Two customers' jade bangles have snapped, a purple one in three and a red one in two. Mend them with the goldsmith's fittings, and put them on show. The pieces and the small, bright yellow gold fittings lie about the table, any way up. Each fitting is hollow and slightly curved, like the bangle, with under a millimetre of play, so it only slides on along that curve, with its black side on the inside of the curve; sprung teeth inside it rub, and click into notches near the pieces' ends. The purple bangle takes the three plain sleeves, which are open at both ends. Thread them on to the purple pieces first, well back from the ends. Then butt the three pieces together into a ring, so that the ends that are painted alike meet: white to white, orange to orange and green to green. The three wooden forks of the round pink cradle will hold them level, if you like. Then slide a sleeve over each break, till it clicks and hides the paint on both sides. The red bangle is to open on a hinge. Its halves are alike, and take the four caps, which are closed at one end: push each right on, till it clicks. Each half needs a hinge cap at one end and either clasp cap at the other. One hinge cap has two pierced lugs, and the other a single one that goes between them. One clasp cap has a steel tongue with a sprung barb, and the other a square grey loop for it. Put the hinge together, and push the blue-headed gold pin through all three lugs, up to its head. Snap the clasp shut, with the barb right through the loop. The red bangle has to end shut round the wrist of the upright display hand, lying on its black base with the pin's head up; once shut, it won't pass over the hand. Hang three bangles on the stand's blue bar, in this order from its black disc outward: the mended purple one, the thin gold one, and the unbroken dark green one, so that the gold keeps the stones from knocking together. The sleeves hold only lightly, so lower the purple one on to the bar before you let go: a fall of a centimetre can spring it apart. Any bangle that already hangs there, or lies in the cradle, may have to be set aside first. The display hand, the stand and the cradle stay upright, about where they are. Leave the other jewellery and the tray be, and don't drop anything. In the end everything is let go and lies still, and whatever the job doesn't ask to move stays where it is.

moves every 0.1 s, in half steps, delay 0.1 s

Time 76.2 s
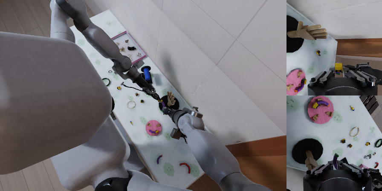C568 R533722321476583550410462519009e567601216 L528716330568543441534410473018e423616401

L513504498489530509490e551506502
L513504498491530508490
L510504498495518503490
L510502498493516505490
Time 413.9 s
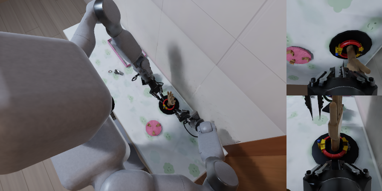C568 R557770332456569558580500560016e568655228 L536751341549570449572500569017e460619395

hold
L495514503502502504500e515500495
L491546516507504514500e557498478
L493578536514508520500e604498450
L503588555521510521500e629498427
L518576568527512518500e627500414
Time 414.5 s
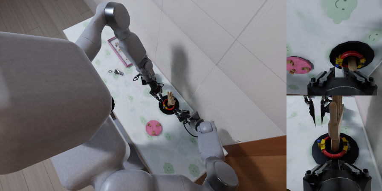C568 R557770332456569558580500560016e568655228 L535764347538579453575504567017e473619387

L533550563526514512500e605500416
L531526543519510506500e565502440
L517510520509506502500e528502474
L502504507
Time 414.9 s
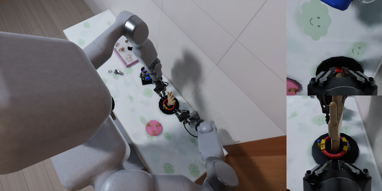C568 R557770332456569558580500560016e568655228 L541770355531587461579500562017e489619375

hold
hold
hold
R495504506 L504504493
R492510512498498499500 L509508487
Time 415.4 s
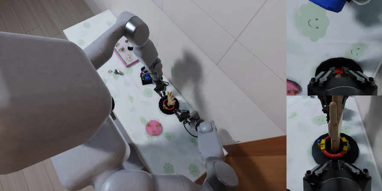C568 R557771332456569558580500560016e568655229 L541770355530587461579500561017e489620376

R490510515 L512506484e482514521
R492506512 L513502485e474512527
R495504509 L517496486
R492502509 L516496485
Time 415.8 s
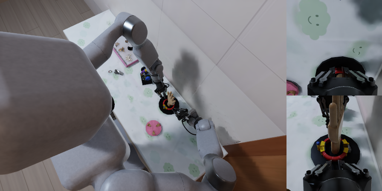C568 R555772335456569557579500561016e567656231 L542772352530587461579500561017e487622378

R491500511 L513498488
R488498514 L516496485e483508517
R486494517 L518494479e479510521
R483492520 L521490473495498496500
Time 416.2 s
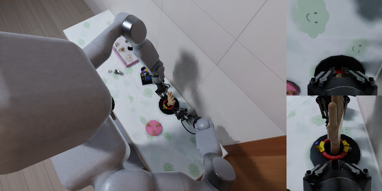C568 R555773336457571556580500560016e567656232 L543772352529588463579500561017e486622379

R479490524 L523488470495500496500
R475488529 L526486464495500496500
R471486530 L530486460494500495500e492506506
R468484533505498504500 L531484455494502495500e488508511
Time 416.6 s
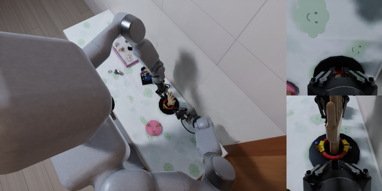C568 R555773336458572556580500560016e567656232 L543773353528589464578500562017e485623380

R467484532505496504500 L532482454492502493500
R466480534506496505500 L532478454491502492500
R466476534507496504500 L532474454491502492500
R466474534507496504500 L532472454491502492500
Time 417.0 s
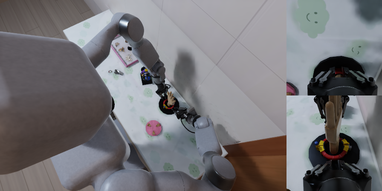C568 R555773336459572555580501560016e567656233 L543773353528590465578500562017e483624382

R467472532507496504500 L531470452491502492500e488502511
R467470532508496507500 L532468451491502492500e484502512
R468470531508496507500 L533468449489502491500
R468472531508498507500 L533472449489502491500
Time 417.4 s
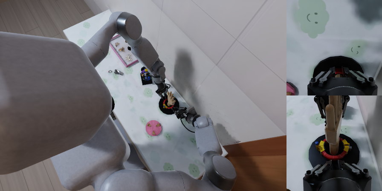C568 R555773336458573555580501560016e568655233 L543772353528590466578500563017e481624383

R470472532509498505500 L532474451491502492500
R468474531509496505500 L532474451491502492500
R468474531507496504500 L532474454491504492500
R468474531507496504500 L534474455491504492500
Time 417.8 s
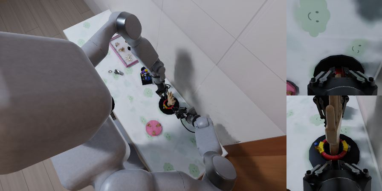C568 R555772337459573555580501560016e568655233 L543772352528590465578500563018e480624384

R468474531509496505500 L534474455491502492500
R468476531509496505500 L534474455491502492500
R468476531509496505500 L534474455491502492500
R475480523508496507500 L527478463491502492500
R481486516508496507500 L522484471491502492500
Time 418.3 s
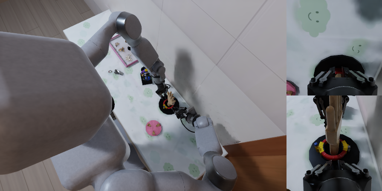C568 R555772336458572555580501560016e568655232 L543772352528589465578500562018e480624384

R487490509507498504500 L516488479491502492500
R492494503506498502500 L510494488492502493500
R500494494 L504494495494502495500
R506498487 L498496506
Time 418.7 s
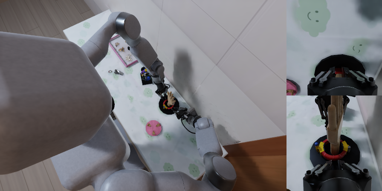C568 R555772336456570556579500561016e568655231 L543772352530587461579500561018e479625385

R518488476 L489480519
R527478465 L479468530
R539452455 L473438537
R544432446 L470416538
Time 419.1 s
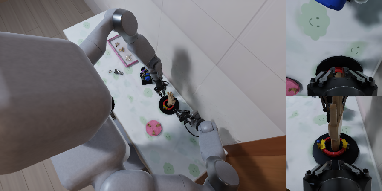C568 R559767329456570556579500561016e568652227 L539765357530587460579501561018e475620387

R532452467 L483440525
R508484494 L496478507
R492500501 L497500495
hold
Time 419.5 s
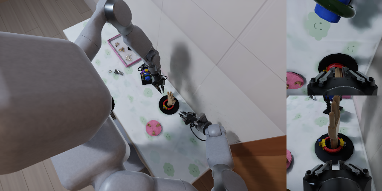C568 R564761325456570557579500561016e569648221 L537758360531587461579500562018e470614389

hold
hold
hold
hold
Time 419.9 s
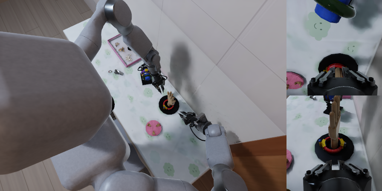C568 R563761325456570557579500561016e569648221 L537758360531587461579500562018e470614389

hold
hold
hold
hold
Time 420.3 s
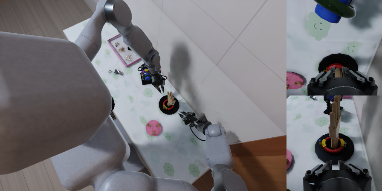C568 R563761325456570557579500561016e569648221 L537758360531587461579500561018e470614389

hold
hold
hold
hold
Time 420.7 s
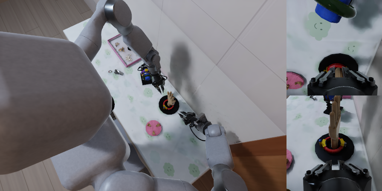C568 R563761325456570557579500561016e569648221 L537758360531587461579500561018e470614389

done
